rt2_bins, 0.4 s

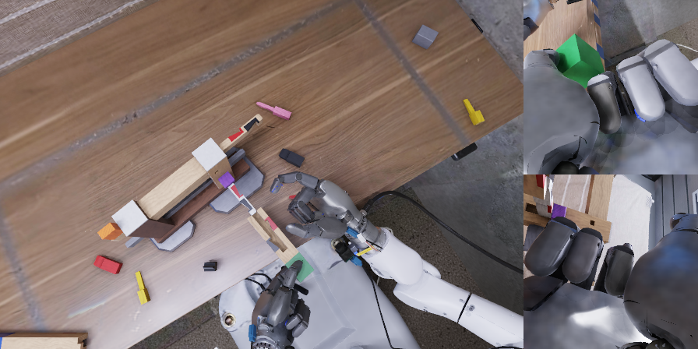R 417 -58 208, 24 83 50, -97 16 19, 56, tips -27 -131 240, -25 -194 239, -4 -138 138, 19 -142 130, 32 -145 124. L 315 -37 88, 28 -96 -4, -7 2 -100, 39, tips -50 144 230, -49 191 231, -18 138 131, 4 142 127, 22 144 123. Camera 386 2 768, 18 -11 -98, -54 -84 0

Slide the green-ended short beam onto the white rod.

0 128 128 128 128 128 128 99 128 128 128 128 128 128 128 128 128 128 128 128 128 128 128 136 129 128 128 128 128 255 128 128 128 128 128 128 128 128 128 128 128 128 128 128 128
